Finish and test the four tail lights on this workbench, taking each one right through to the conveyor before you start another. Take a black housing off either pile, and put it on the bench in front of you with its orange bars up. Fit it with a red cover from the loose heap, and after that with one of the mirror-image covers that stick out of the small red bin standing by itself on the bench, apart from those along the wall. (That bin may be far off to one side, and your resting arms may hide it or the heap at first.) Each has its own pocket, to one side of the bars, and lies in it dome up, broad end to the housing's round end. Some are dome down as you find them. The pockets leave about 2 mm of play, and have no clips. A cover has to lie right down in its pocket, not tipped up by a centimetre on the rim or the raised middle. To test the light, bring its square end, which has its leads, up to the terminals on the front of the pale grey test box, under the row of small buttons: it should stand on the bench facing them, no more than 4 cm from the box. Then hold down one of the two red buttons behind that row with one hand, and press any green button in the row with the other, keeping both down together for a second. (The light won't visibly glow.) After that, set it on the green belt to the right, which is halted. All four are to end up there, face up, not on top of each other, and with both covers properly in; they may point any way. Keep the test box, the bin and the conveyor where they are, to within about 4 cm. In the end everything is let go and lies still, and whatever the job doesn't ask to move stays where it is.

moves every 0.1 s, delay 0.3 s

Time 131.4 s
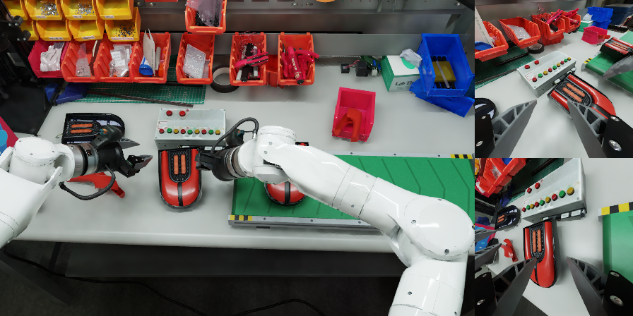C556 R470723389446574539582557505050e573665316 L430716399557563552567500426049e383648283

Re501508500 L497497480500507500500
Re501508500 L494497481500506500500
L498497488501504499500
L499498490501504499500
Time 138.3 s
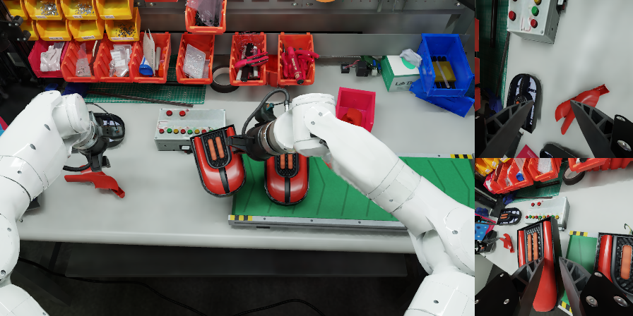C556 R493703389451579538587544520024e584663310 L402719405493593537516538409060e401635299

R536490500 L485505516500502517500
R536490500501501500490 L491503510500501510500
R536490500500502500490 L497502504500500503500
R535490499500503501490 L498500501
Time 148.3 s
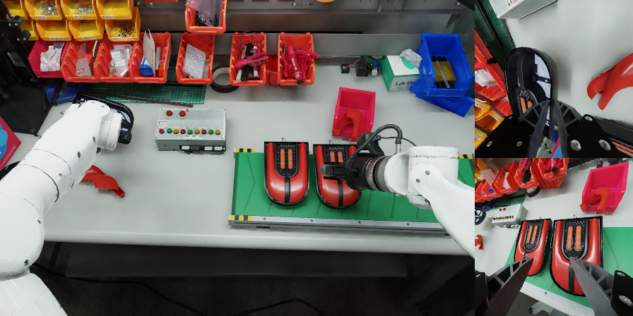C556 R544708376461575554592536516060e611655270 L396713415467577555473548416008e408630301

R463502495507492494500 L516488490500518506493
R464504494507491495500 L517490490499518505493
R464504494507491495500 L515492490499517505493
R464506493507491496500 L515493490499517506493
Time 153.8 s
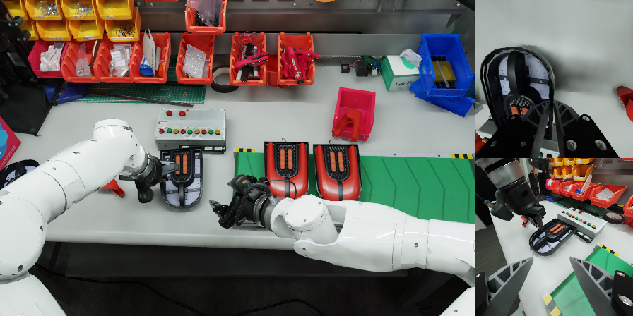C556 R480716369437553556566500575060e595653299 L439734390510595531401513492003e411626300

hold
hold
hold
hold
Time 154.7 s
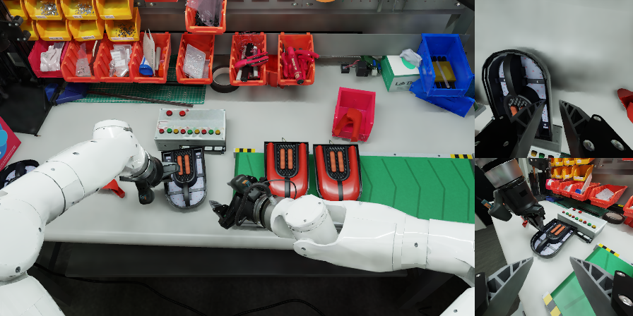C556 R480716369437553556566500575060e595653299 L440732389511595530401514493022e410625299

L474486498493485499500
L470492500492483500500
L470494502492483500500
L470496501492483500500
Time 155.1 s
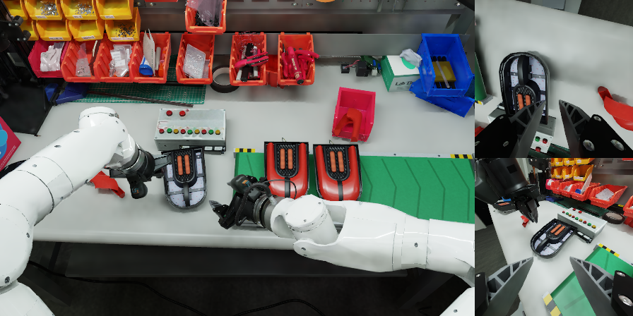C556 R480716369437553556566500575060e595653299 L436723386510596526403515482022e411621295

L469497500492483500500e501510510
L469497500492483500500e498513511
L473496501492484499500
L483497502495491500500
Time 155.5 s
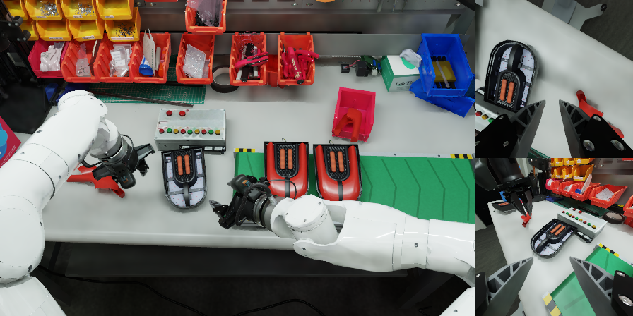C556 R480716369437553556566500575060e595653299 L425721385507598516411513457022e414621298

L483499501496492501500
L484499499495490500500e494515508
L481499500495490500500e492517508
L491499502497493498500
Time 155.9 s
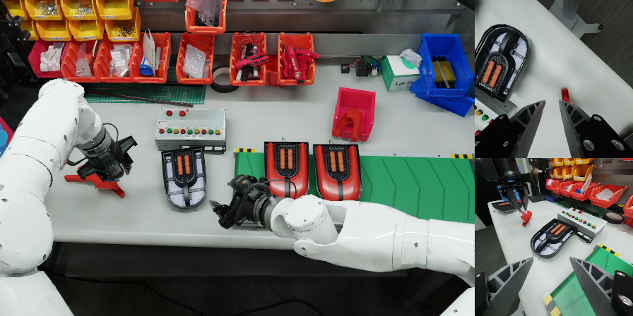C556 R480716369437553556566500575060e595653299 L417720385507599508420510440022e414626302

L494503502498496500500
L496507501499497500500
L497508500
L496507499499498500500
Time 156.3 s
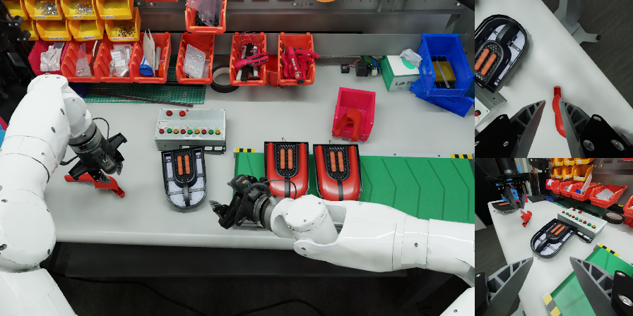C556 R480716369437553556566500575060e595653299 L411719384507600502428507431022e412630304

L495508499498497500500
L495508499498497500500e494510503
L496505500e494508501
hold
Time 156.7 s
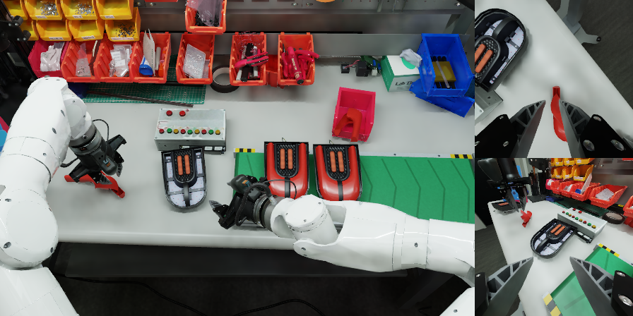C556 R480716369437553556566500575060e595653299 L411722384508600501430506429022e412632305

hold
L498500500
L498500499
hold
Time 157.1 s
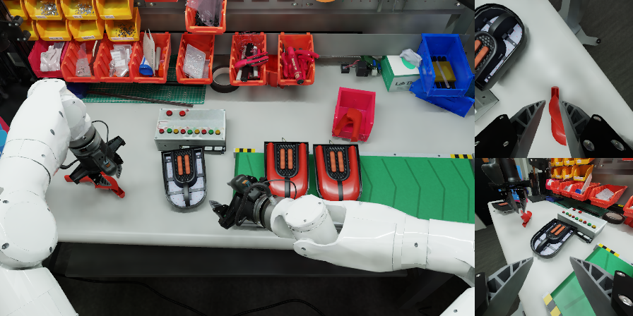C556 R480716369437553556566500575060e595653299 L410724384508600500431506428022e411634306

hold
hold
hold
L495499501502496500538
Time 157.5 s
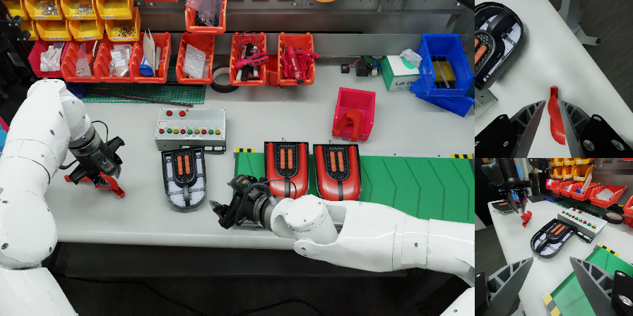C556 R480716369437553556566500575060e595653299 L410724384507600500431505428022e410634306

L490498503503492500538
L484497503505488500525
L482497504507485500507
L480497503507484500500
L480497503506484500500
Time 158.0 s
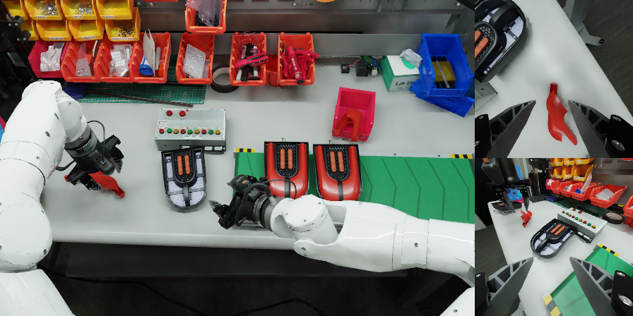C556 R480716369437553556566500575060e595653299 L407723385507600504437508423056e409633304

L480496503506485499500
L480496503507485499500e484497484
L479497503507484500500
L483497504507485499500
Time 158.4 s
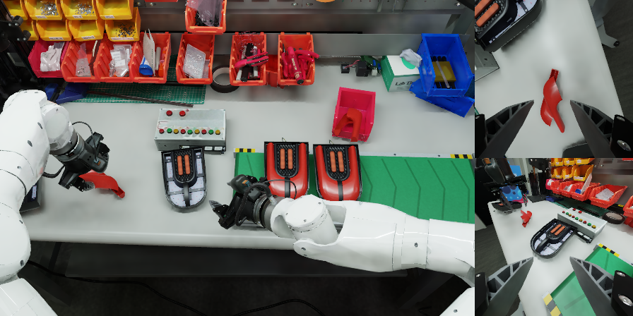C556 R480716369437553556566500575060e595653299 L399722387505599515456516411059e404630298

L483496504507486499500
L483498503506487500500
L488499502504490500500
L494503501502495499500
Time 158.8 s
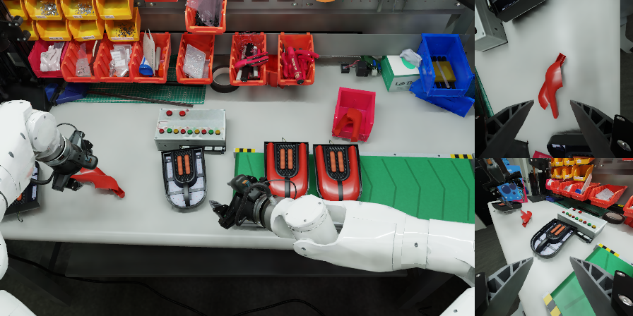C556 R480716369437553556566500575060e595653299 L391721389500597526477525406059e399629293

L497506502501497499500
L497508502
L497509502500498500500
L497507503
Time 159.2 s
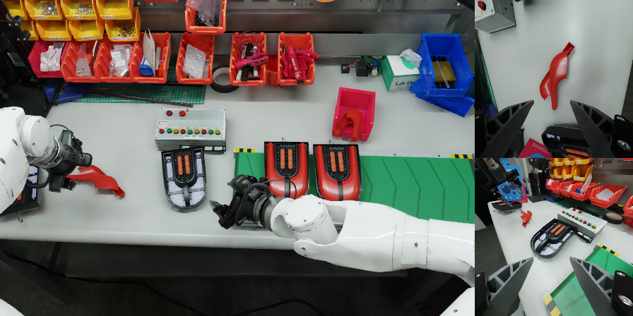C556 R480716369437553556566500575060e595653299 L387720390497595531488531406059e397629290

L498507503501498500500
L499505503
L501503501
L501502500
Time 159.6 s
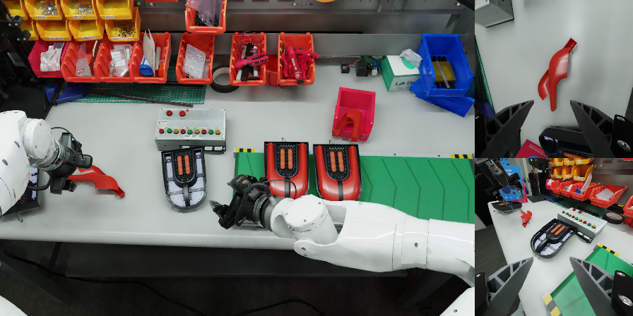C556 R480716369437553556566500575060e595653299 L385723391496595531491531405059e397630291

hold
hold
L502507502500499504475
L503514503499498508475
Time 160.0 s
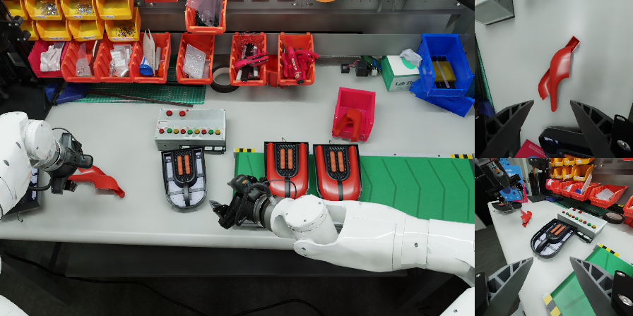C556 R480716369437553556566500575060e595653299 L385724391496595532491532406059e397630292

L505519501498499510484
L504519501498498510500
L501518501498499506500
L500516502
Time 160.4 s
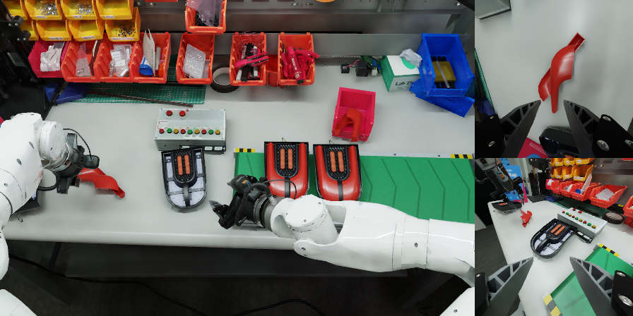C556 R480716369437553556566500575060e595653299 L386727393489594532491531405036e400630294

L497513503
L498509504
L499508503
L499507503
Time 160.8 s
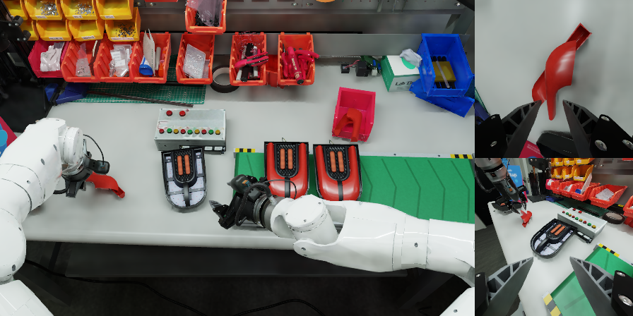C556 R480716369437553556566500575060e595653299 L386733393482594530491528405034e403631298

L500507503
L499507503
L500505502
L500503501
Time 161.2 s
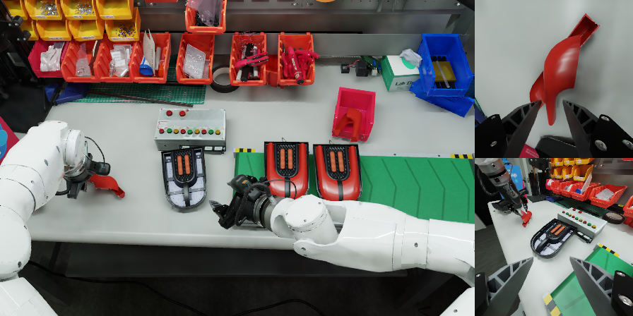C556 R480716369437553556566500575060e595653299 L385737394482594530491528405034e403633300

hold
hold
hold
hold
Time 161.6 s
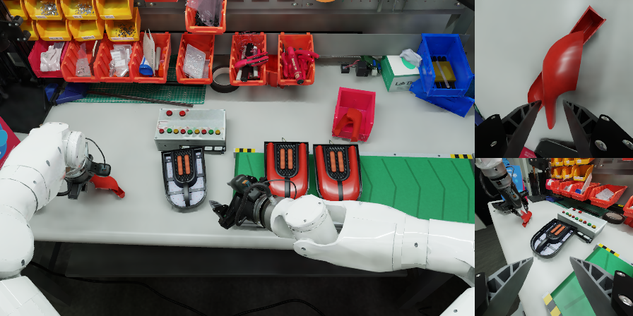C556 R480716369437553556566500575060e595653299 L385738395482594530491528405034e403635301

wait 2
L500500500500500500473
L500500500500500500473
L500500500500500500484
L500500500500500500489
L500500500500500500489
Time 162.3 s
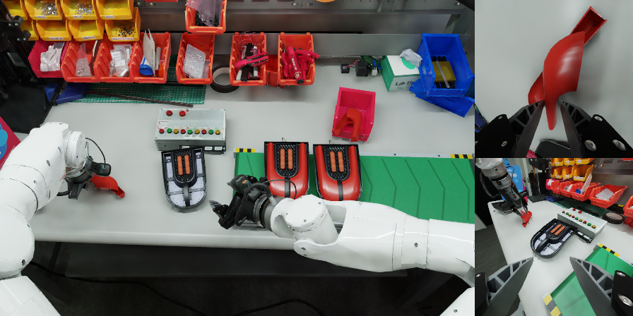C556 R480716369437553556566500575060e595653299 L385738395482594530491528405021e403635301

L500500500500500500489
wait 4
L501491499
L502482498
L505472497501502501490
L508468496501503501490
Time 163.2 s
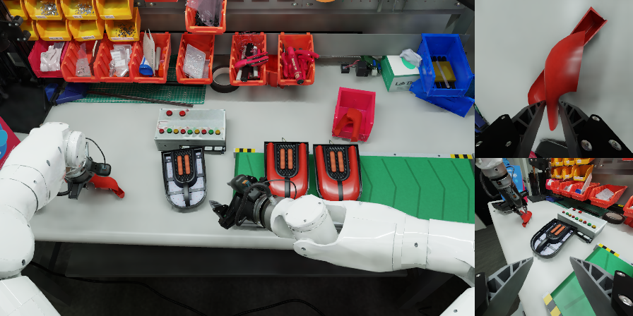C556 R480716369437553556566500575060e595653299 L385738395482594530491528405019e403634300

L518473497501509501490
L527480499501514502490
L533489499501517503490
L535493500502519503490
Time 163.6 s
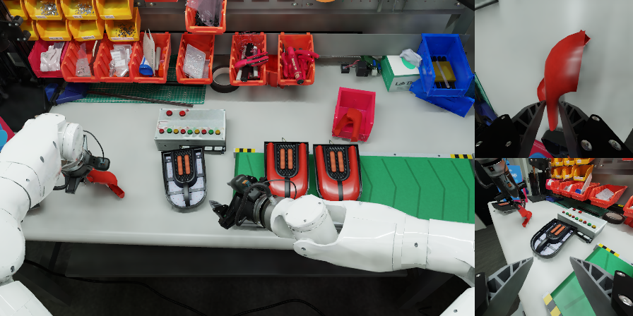C556 R480716369437553556566500575060e595653299 L388728394482593531486529405019e404629297

L537496499502519503490e497494493
L538497499502519503490e498496494
L540497500502519501490
L537497499502519502490
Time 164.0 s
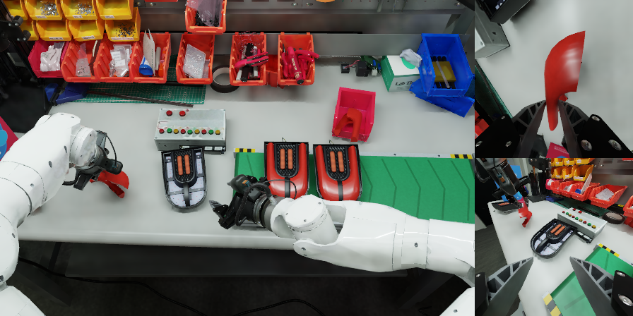C556 R480716369437553556566500575060e595653299 L401724394487592537463530412019e405624294

L537497500502519503490
L538497500501519503490
L537497500502519503490
L536496500502519503490
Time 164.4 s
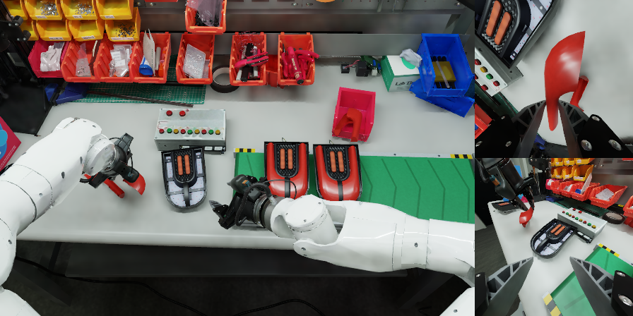C556 R480716369437553556566500575060e595653299 L416723395494590542439531427019e405623292

L537497499501518503490
L537496500502518502490e503501503
L538498500502519502490e501503504
L537499499502519502490
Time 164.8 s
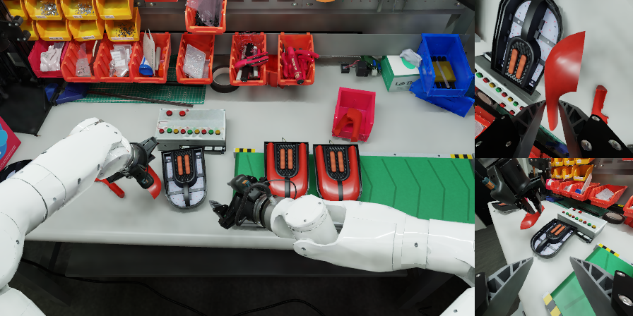C556 R480716369437553556566500575060e595653299 L430722395502589545421529446019e408621293

L537499499502519503490
L536499499501518503490
L523500499500511502490
L518500501501509501490
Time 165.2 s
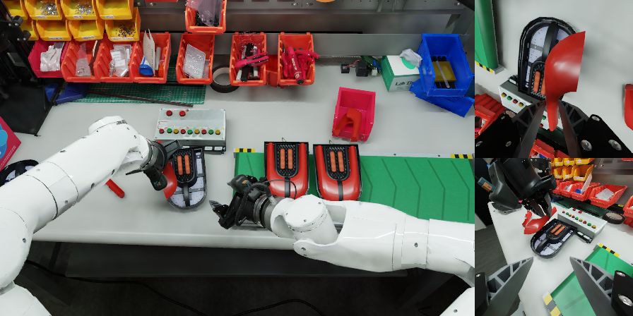C556 R480716369437553556566500575060e595653299 L445720396511588546408527471019e409621295

L518501501502510502490
L520501501501510502490
L514500500500507501490
L508504501501504500490e499505504
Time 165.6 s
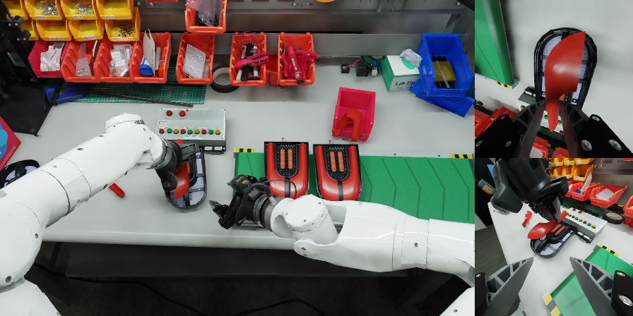C556 R480716369437553556566500575060e595653299 L455720396517588544404525488019e412621297

L504508501501503500490
L504509499
L503508499500502501490
L503507500
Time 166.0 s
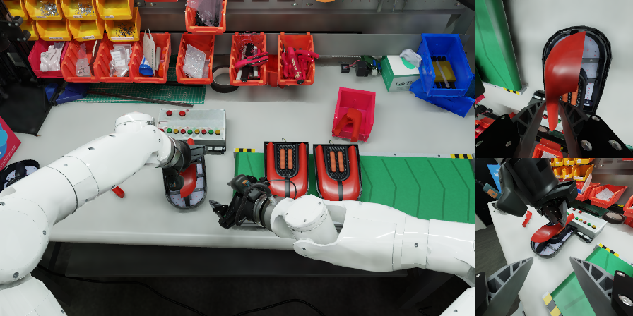C556 R480716369437553556566500575060e595653299 L461721396520588544403524497019e414622299

L503507500
L503507501500502500490
L502504501
hold
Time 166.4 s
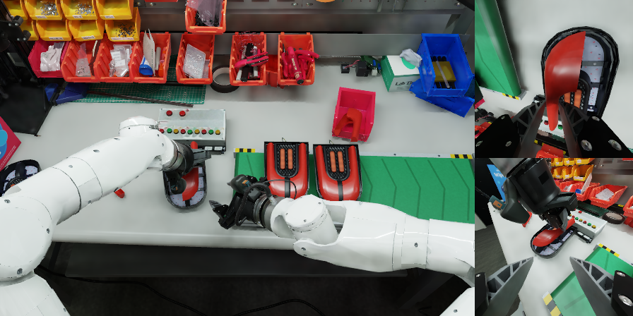C556 R480716369437553556566500575060e595653299 L462724396520588543403523499019e414624300

hold
hold
L501502500500498501490
L503505500500497501490
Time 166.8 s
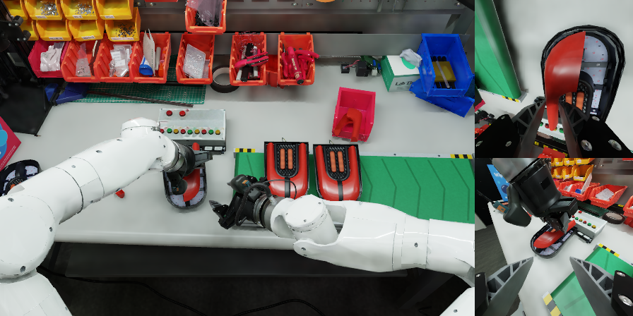C556 R480716369437553556566500575060e595653299 L463726396521588542403523501019e415624301

L505507500499496501490
L504508499499496501490
L503505500
L501503499
L500502499
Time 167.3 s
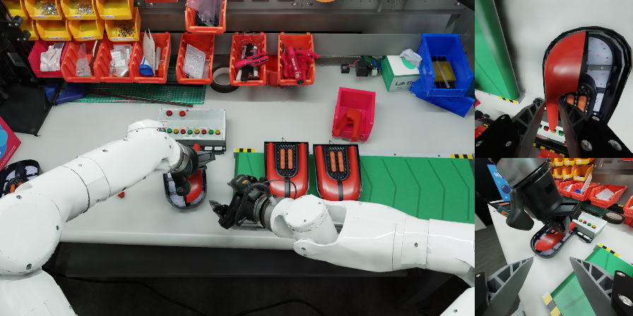C556 R480716369437553556566500575060e595653299 L464727397518588543403522496019e416625302

hold
hold
hold
R507498504498502500500 L500500500500500500527
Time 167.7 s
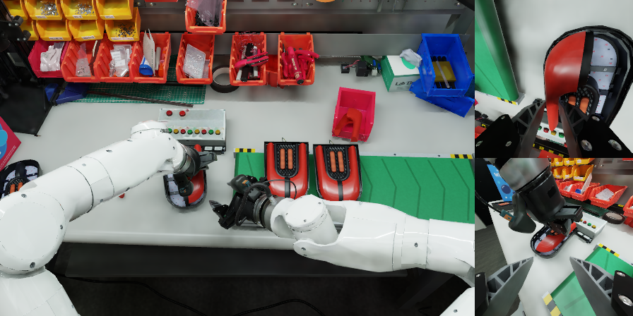C556 R480716369437553556566500575060e595653299 L464728397517588543402522495019e417625303

R515496507497505499500 L500500499500500500527
R524491514497509498500 L500492498500500500520
R529489516496510498500 L499483497
R531487517495510498500 L496472497498497498500
R532487518495511497500 L493468495497494496500
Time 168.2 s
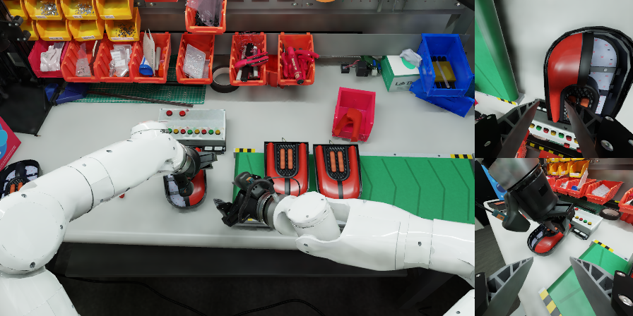C556 R484716370440556557570502572060e596652297 L464728396517589543402522495042e417624302

R531487518496511497500 L489475498496490492500
R531488517496511498500e504499495 L487486497494487490500
R532490518496511498500e503500496 L485494497492486490500
R532491517495511498500 L485496497492486489500
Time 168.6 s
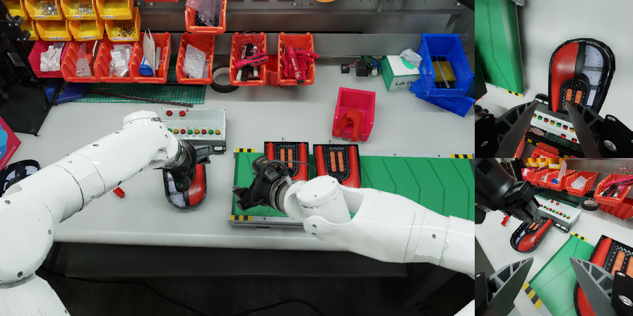C556 R496713376451563560580504560060e598650294 L463719394519590540404526488044e415621299

R532493517495512497500 L484497498493486489500e483509496
R532491518496512497500 L484499497492486490500
R531493517495511497500 L487498497492486489500
R531493517495511498500 L487497498493486489500
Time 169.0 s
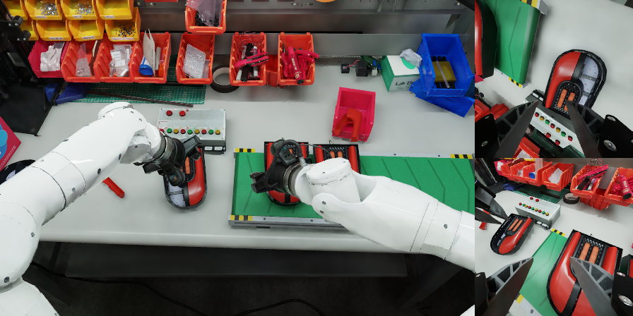C556 R509710382463570562588505547060e599649293 L458717392526590534414537466044e410622297

R532494517495511498500 L484499498492486489500
R532496517495511497500 L484499497492486490500
R532497517495511497500e494499507 L484499497492486490500
R532497516495511497500e493499508 L485499497492486489500
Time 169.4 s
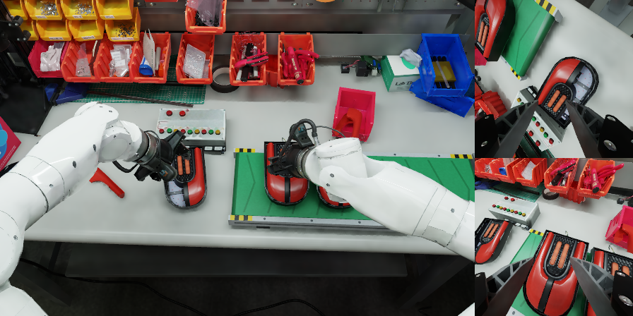C556 R521709388476576561595505532060e598646293 L454716390534589530429545446044e405625295

R531499516494511498500 L483499498492486489500
R531499516494511497500 L483500497492485490500
R532500517495511497500 L484500497492485490500
R532500517495511497500 L485499496492486490500
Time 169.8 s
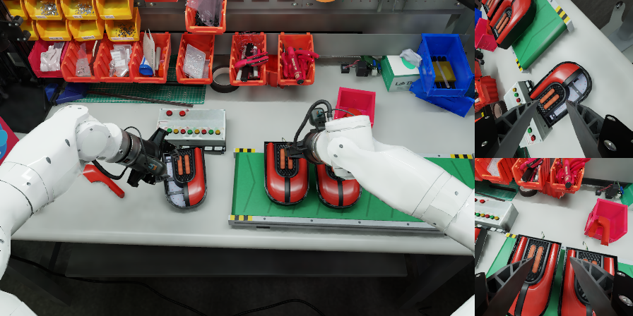C556 R534708394489581557599502516060e595645296 L449715388542587527449547428044e400628293

R533502516494511497500 L484499497492486489500e483513491
R532503516494511497500 L484499497492486489500e483514491
R532505516494512497500 L486499497492486489500
R532505515495512497500 L487498497493486489500
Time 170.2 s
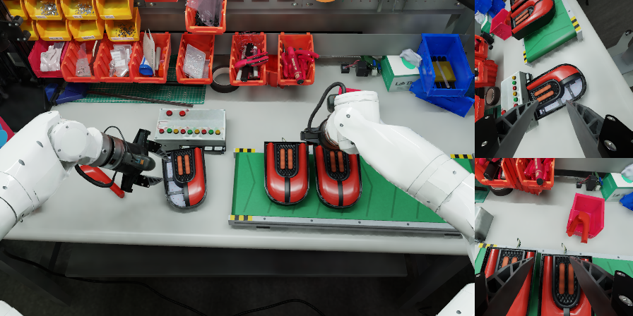C556 R547708401500586551600499501060e591643300 L444715386550583526472544415044e395632290

R532507515495511497500 L486499497493486489500
R531508515494510497500 L485499496492486490500
R519506510496506498500 L490499497495492494500
R512510509498504499500 L490499498496492494500
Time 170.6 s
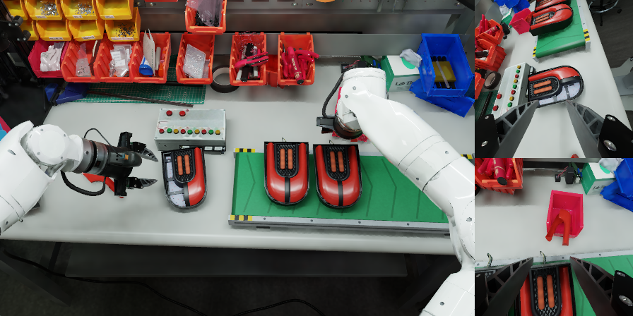C556 R560710407511589543599495485060e584643305 L439714384558577528496536407044e390636287

R510515509499503499500 L490498498494490492500
R510515508499503499500 L490500497495491494500
R504508503 L489499498495490493500
R501502501 L488498497493488490500
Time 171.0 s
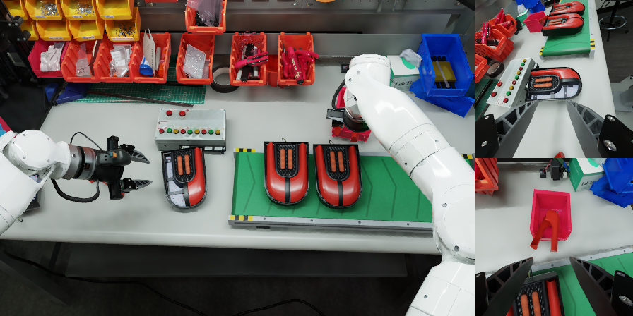C556 R567713411517591538597492477060e579644310 L435714383562573530513527405044e386639284

L491499498495492494500
L491499499496492495500
L492498498496491494500e491510490
L490500497496491494500
